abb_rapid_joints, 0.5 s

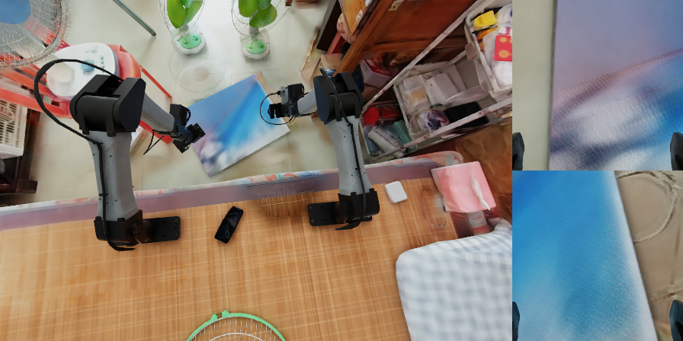R joints 7 169 96 16 -13 1, 527 -203 99, 49 29 -82, 21 -95 -21, 98. L joints -9 154 70 5 3 -43, 382 226 111, 18 -9 -98, 54 -83 17, 93. Camera 42 -13 920, 20 -6 -98, -9 -100 4
T_ROB_R: MoveAbsJ [6.5,169.1,95.7,15.9,-13.4,1.1], vmax, fine, tool0;
T_ROB_R: g_MoveTo 98.2;
T_ROB_L: MoveAbsJ [-9.5,153.9,69.8,5.2,3.2,-43.4], vmax, fine, tool0;
T_ROB_L: g_MoveTo 93.2;

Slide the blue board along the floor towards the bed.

T_ROB_R: MoveAbsJ [5.9,175.5,102.5,15.7,-14.4,0.1], vmax, fine, tool0;
T_ROB_L: MoveAbsJ [-8.4,161.0,75.4,7.1,4.8,-43.3], vmax, fine, tool0;
T_ROB_L: g_MoveTo 94.1;
